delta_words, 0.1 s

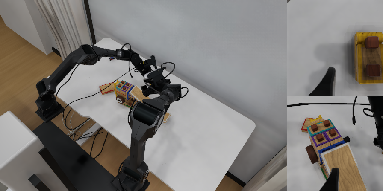R 31 915 775, -44 59 68, 84 0 54, 77. L 47 1113 1004, 49 87 8, 15 1 -99, 85. Camera 1182, 0 79 61, 100 0 0

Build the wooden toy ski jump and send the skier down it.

R tipaway 0 open 1 L right 2 down 5 tipaway 0 close 32
